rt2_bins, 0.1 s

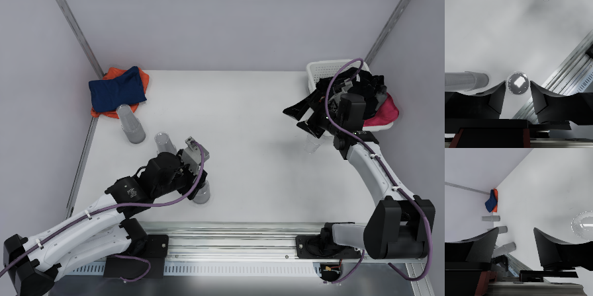R 369 -202 223, 75 47 -46, -5 -66 -75, 88. L 177 116 164, 55 -59 -59, -74 -67 -1, 52. Camera -150 36 951, 48 0 -88, 1 -100 0

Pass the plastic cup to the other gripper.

0 128 141 132 149 127 126 0 128 128 141 127 127 128 112
